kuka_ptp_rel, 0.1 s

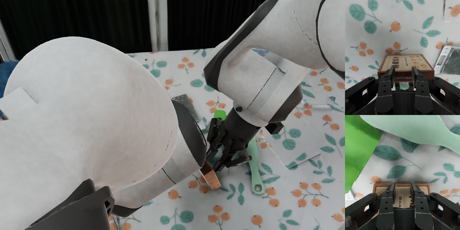R joints 6 12 5 -149 50 142 -13, 364 -111 32, -19 46 -87, -92 -39 0, 26. L joints 26 -11 -75 -156 -74 165 -137, 332 -44 119, 18 -33 -92, 93 38 5, 30. Camera -120 40 858, 61 -6 -79, -11 -99 0

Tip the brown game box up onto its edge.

R: PTP_REL {A1 -0.04, A2 0.08, A3 -0.03, A4 0.07, A5 0.01, A6 0.00, A7 -0.06}
R: GRIP(25.4)
L: PTP_REL {A1 0.70, A2 0.21, A3 -0.78, A4 0.23, A5 0.60, A6 0.15, A7 -0.64}
L: GRIP(29.6)
